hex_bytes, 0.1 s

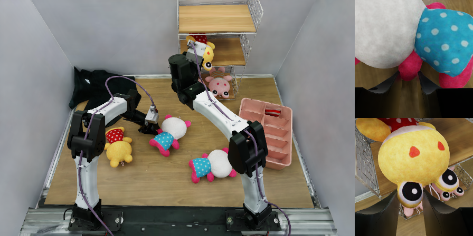R 53 606 646, 35 14 93, 92 13 -36, 30. L -110 858 473, 83 50 -23, -27 1 -96, 19. Camera 907, -2 84 54, 100 2 0

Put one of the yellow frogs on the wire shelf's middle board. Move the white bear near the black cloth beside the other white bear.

7E07D6824800800800C157C581185A7D77FF82AE91
